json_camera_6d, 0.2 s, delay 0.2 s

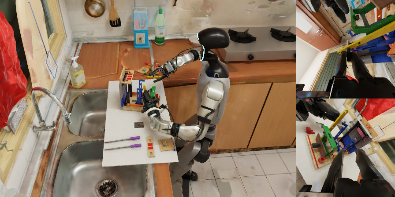R 29 -112 1372, -82 52 -23, -54 -84 2, 28. L -14 -21 1260, -34 -80 50, -53 60 60, 8. Camera 919, 0 -77 -64
{"right": {"position": [0.029, -0.112, 1.372], "rotation": [0.176, -0.142, -0.974, -0.541, -0.841, 0.025], "gripper": 0.028}, "left": {"position": [-0.014, -0.021, 1.260], "rotation": [0.777, 0.066, 0.626, -0.531, 0.601, 0.597], "gripper": 0.008}}

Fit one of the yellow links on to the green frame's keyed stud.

{"right": {"position": [0.029, -0.112, 1.372], "rotation": [0.177, -0.144, -0.974, -0.540, -0.841, 0.026], "gripper": 0.028}, "left": {"position": [-0.027, -0.018, 1.263], "rotation": [0.832, -0.017, 0.554, -0.405, 0.665, 0.627], "gripper": 0.000}}
